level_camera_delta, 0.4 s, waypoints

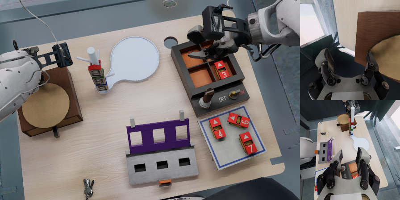R 103 729 389, -87 50 -1, -2 -1 100, 41. L -354 924 425, -15 86 48, 26 50 -82, 100. Camera 1029, 0 95 32, 100 0 0

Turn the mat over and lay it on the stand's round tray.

R500500500500500499501 L504502482499500500501
